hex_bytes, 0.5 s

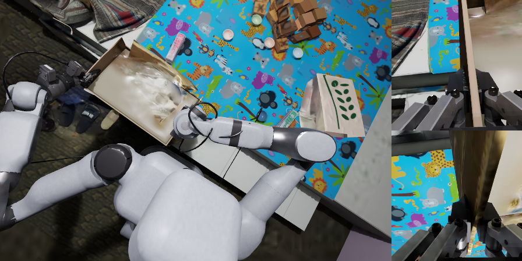R 80 848 169, 13 92 36, -81 -12 58, 10. L -348 850 346, 44 67 60, 81 -2 -58, 5. Camera 1253, 11 99 9, 99 -11 0

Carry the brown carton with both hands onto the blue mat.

7187765BC7EB7FE80CFFF9BF8E3676800800800FFF
